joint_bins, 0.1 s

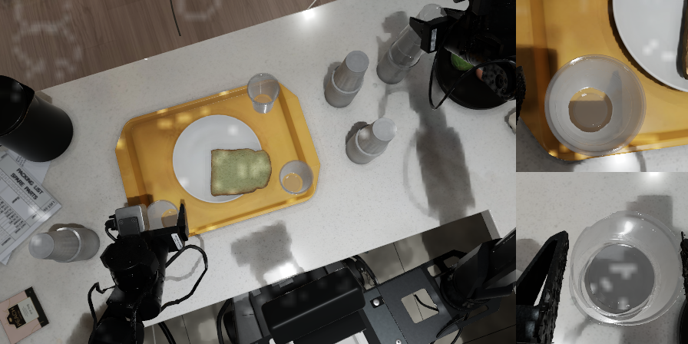R joints -16 93 -83 12 10 -1, 477 -418 220, 76 -8 -65, -11 -99 0, 55. L joints -33 81 -42 -15 18 -7, 355 183 150, 72 -23 -66, -23 -97 8, 90. Camera 239 30 865, 16 -7 -99, -40 -92 0

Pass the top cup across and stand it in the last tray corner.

128 129 116 139 128 128 135 128 128 123 132 127 123 230
